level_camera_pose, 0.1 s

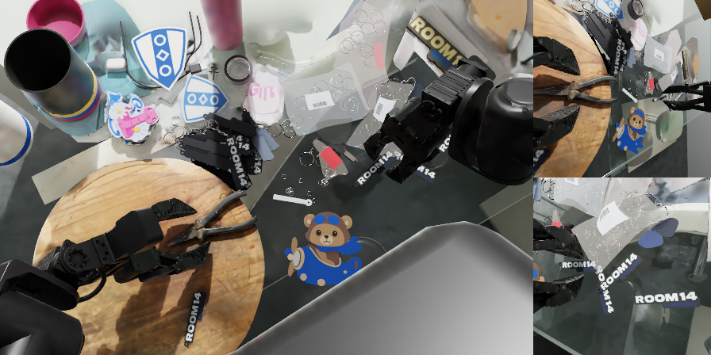R 194 958 199, -18 97 -18, 67 -1 -74, 28. L -108 935 90, 63 72 29, 42 0 -91, 51. Camera 972, 0 98 18, 100 0 0
R548739300482597482567499426028 L473734272563572529542500409051

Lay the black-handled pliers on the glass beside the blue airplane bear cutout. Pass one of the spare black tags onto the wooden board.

R548740299481597482567500426029 L473734273563572529542500409052
